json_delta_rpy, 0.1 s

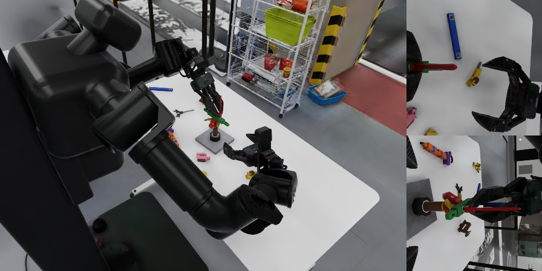R 436 -114 138, 17 96 -23, 98 -17 0, 94. L 462 8 169, 8 -70 -71, -99 -11 -1, 12. Camera -163 -689 924, 45 57 -69, 79 -61 1

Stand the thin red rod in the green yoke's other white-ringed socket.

{"left": {"position": {"x": -0.1, "y": 0.0, "z": -2.3}, "grip": 0.00}}
